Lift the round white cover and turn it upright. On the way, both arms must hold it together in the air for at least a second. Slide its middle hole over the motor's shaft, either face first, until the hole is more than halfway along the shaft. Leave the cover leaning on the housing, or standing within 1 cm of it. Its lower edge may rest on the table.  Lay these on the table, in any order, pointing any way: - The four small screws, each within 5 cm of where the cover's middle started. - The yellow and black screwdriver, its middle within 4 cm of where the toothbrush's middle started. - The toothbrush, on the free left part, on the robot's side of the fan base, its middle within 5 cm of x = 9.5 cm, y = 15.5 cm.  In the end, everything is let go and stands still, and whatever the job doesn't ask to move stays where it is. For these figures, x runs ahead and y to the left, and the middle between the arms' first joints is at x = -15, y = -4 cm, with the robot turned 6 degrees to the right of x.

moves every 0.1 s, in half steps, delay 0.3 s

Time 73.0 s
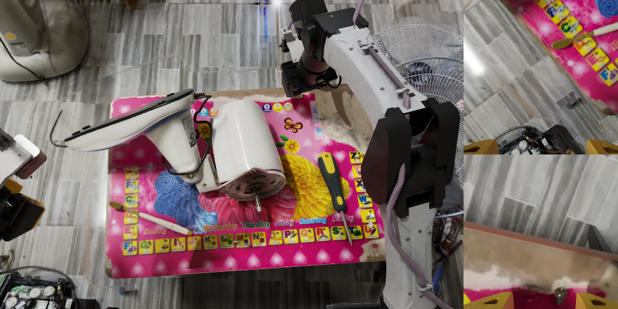C571 R535678351497599515596499529029 L420630278522594527580499440040

R517528487491504499500
R515526486491504499500
R517526487491504499500
R517524487491504499500
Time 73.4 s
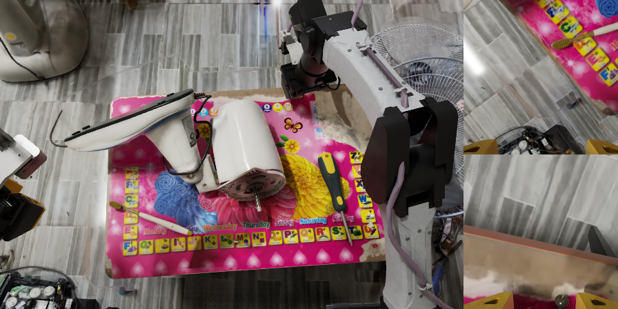C571 R535680351497599514596499529029 L420630278522594527580499440040

R515522486491502499500
R509516489
R502508492
R498502496
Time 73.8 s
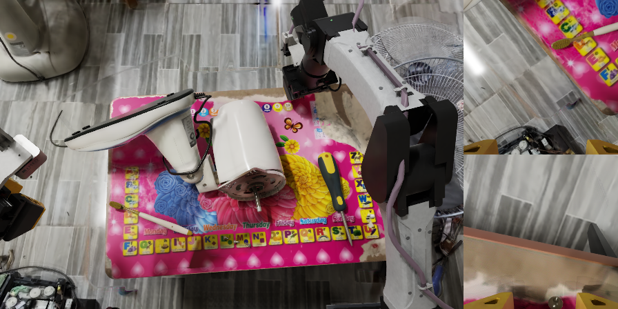C571 R537682350498599512596499527029 L420630278522594527580499440040

hold
hold
hold
hold
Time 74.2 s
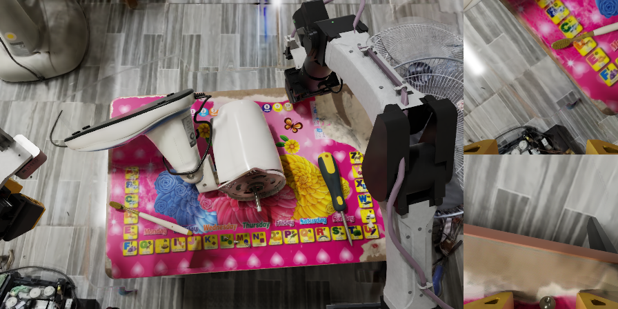C571 R538683349498599511596499527029 L420630278522594527580499440040

R499500502502500501487
R501500503502500501487
R499500502500500500477
R501500503501500498483
R501500503503500499495
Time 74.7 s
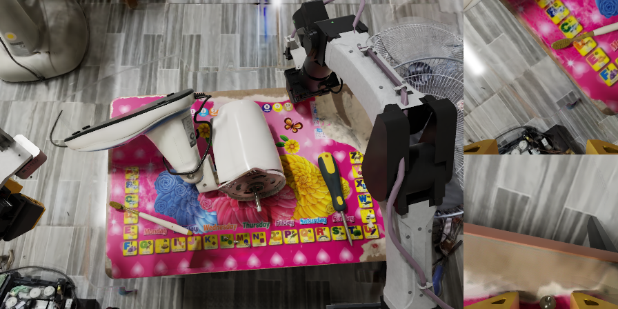C571 R538683349498599510596499527020 L420630278522594527580499440040

R501500503503500499495
R502500501501500498495
R501476498
R501450498
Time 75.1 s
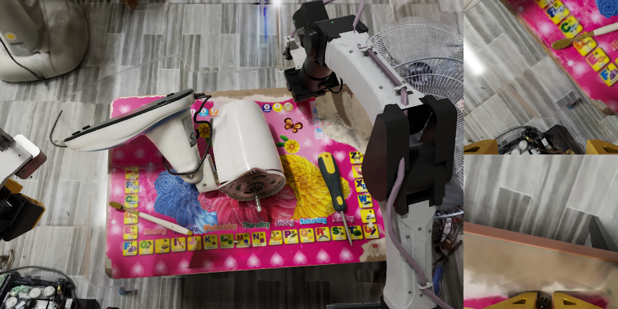C571 R537683349497599510596500527006 L420630278522594527580499440040

R506422464501488498495
R508396440507476500495
R512378402509462501495
R511364390513454501495
R500382376512446503495
R491410364511442502495
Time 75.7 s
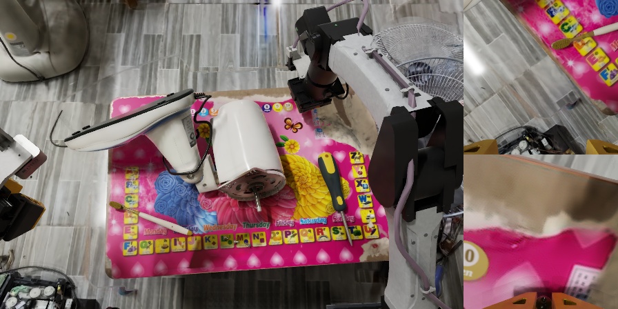C571 R541678336500600501594500534006 L420630278522594527580499440040

R486438354507438500495
R482452351505436499495
R481456353504436500495
R483460354504438500495
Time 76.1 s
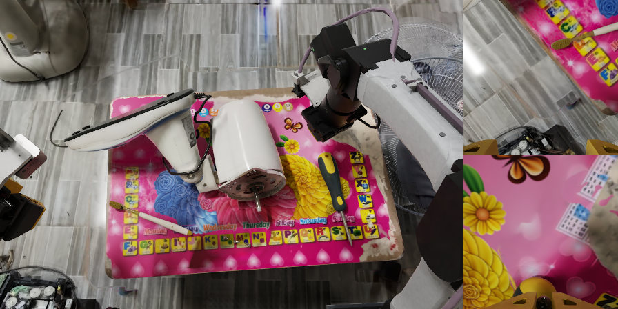C571 R542665312499600502582500557006 L420630278522594527580499440040

R471466354504440500495
R457474355503440499495
R423490376503448499495
R400504395502458501495
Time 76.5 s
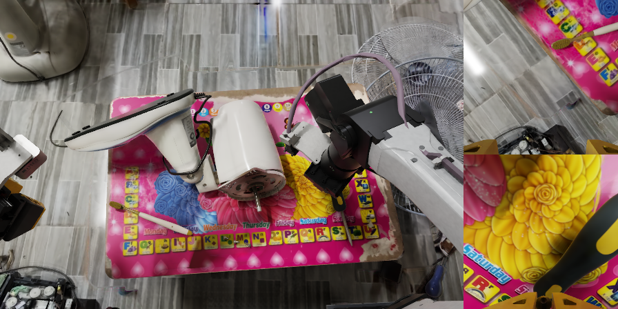C571 R539661287500600500560500580006 L420630278522594527580499440040

R379516425502472501495
R368524448502484501495
R357534465500492500495
R346530477504496505495
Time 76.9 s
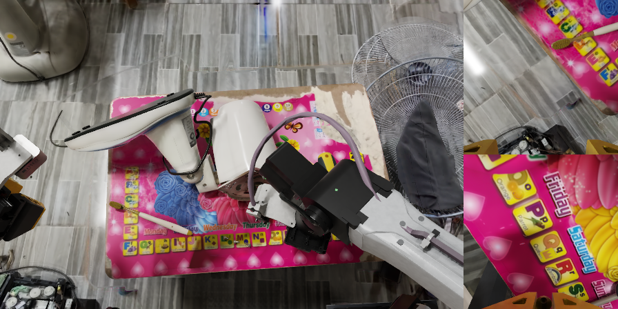C571 R526661268501600499534500594006 L420630278522594527580499440040

R380544493505500508495
R418562504505504508495
R457554509501504505495
R478542505
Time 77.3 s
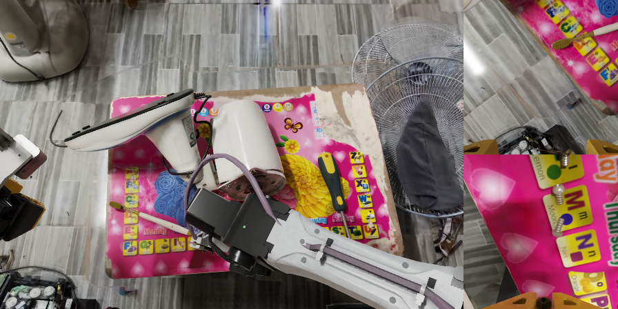C571 R501672261504600499523500597006 L420630278522594527580499440040

R489524498
R498516496
R499508495
R498502496
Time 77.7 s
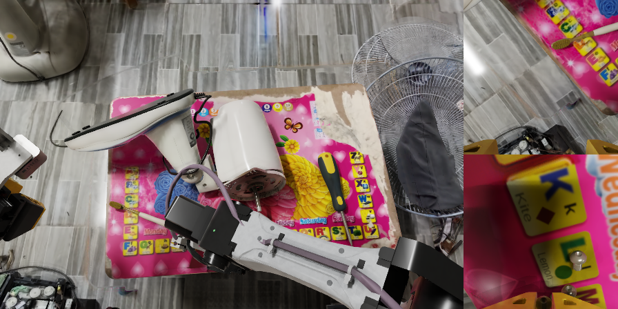C571 R496681263502600500525500597006 L420630278522594527580499440040

R497498498
R497498498
R497498498
R497498498
